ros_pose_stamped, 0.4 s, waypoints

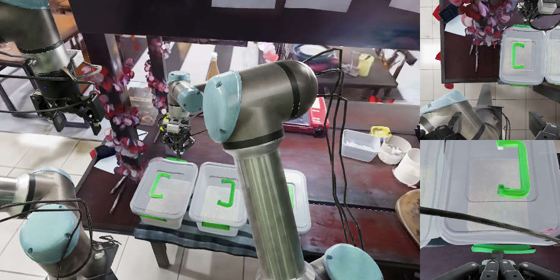R 445 145 123, -31 2 -95, 6 100 0, 0. L 186 303 465, -1 -1 -100, 0 -100 1, 87. Camera -252 -71 899, 72 10 -69, 13 -99 0
right_pose: {position: {x: 0.4449, y: 0.1447, z: 0.1234}, orientation: {x: -0.029, y: -0.987, z: -0.003, w: 0.156}}
right_gripper: {position: 0.0000}
left_pose: {position: {x: 0.1860, y: 0.3025, z: 0.4653}, orientation: {x: 1.000, y: -0.001, z: -0.003, w: 0.004}}
left_gripper: {position: 0.0875}

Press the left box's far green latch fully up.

right_pose: {position: {x: 0.4570, y: 0.1425, z: 0.1424}, orientation: {x: -0.029, y: -0.987, z: -0.004, w: 0.157}}
right_gripper: {position: 0.0400}
left_pose: {position: {x: 0.1860, y: 0.3025, z: 0.4654}, orientation: {x: 1.000, y: -0.002, z: -0.002, w: 0.004}}
left_gripper: {position: 0.0873}
